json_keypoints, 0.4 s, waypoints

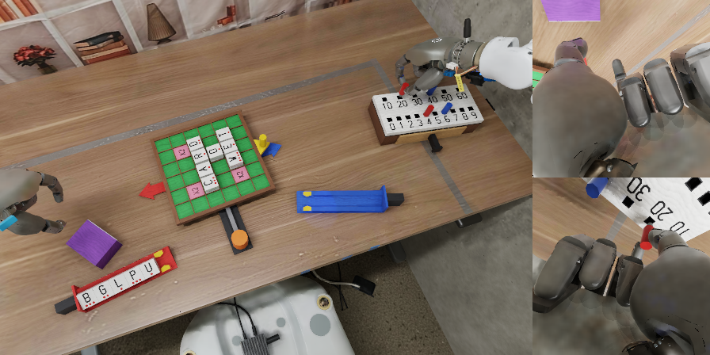R 598 -501 97, 0 0 -100, -98 19 0, 11, tips -57 -153 227, -56 -172 228, -30 -138 133, -6 -138 135, 8 -150 123. L 530 291 150, 0 0 -100, 100 -1 0, 40, tips -67 140 221, -68 191 222, -35 150 122, -17 156 123, 5 158 114. Camera 173 11 783, 41 -15 -90, -35 -94 0
{"right": {"points": [598.0, -501.2, 217.3, 613.8, -504.2, 97.3, 583.1, -498.4, 97.2], "thumb": [-56.7, -152.6, 227.1], "index": [-55.5, -171.5, 227.5], "middle": [-29.9, -138.2, 133.4], "ring": [-6.2, -138.3, 134.7], "little": [7.8, -149.8, 123.4]}, "left": {"points": [530.0, 290.8, 270.3, 559.6, 290.5, 150.2, 499.9, 291.4, 150.3], "thumb": [-67.4, 140.5, 221.3], "index": [-67.5, 191.4, 222.5], "middle": [-35.1, 150.2, 122.3], "ring": [-16.6, 155.7, 122.7], "little": [4.9, 158.2, 113.9]}}

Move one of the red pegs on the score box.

{"right": {"points": [595.4, -500.9, 211.5, 609.8, -503.5, 91.5, 582.0, -498.1, 91.4]}, "left": {"points": [530.2, 291.2, 270.5, 560.9, 290.7, 150.5, 499.0, 291.6, 150.6], "thumb": [-67.1, 141.1, 221.2], "index": [-67.1, 190.6, 222.3], "little": [4.8, 158.3, 113.9]}}
